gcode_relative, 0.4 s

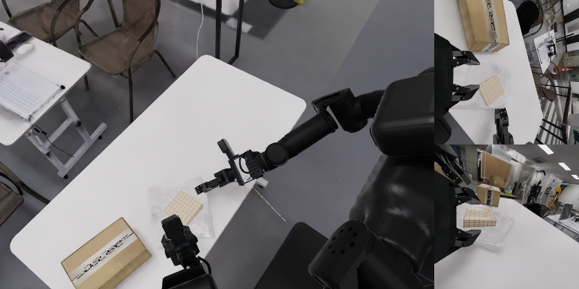R 466 130 74, 51 73 -45, 3 -54 -84, 64. L 417 315 128, 65 -27 -71, -38 -92 0, 50. Camera 146 447 1088, 33 -42 -85, -79 -62 0

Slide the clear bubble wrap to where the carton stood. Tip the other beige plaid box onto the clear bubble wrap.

T1 G91 G1 X-24.7 Y-64.3 Z53.3 A0.1 B0.0 C-0.1 S64.8
T2 G91 G1 X0.0 Y0.0 Z0.0 A0.0 B0.0 C0.0 S49.5
